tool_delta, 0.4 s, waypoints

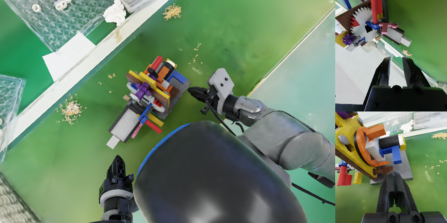R 64 669 185, -80 41 43, 57 30 77, 0. L -120 613 -3, -16 62 77, -48 63 -61, 22. Camera 765, 0 98 19, 100 0 0

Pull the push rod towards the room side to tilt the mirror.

R517506501490506475500 L505498501502502499499
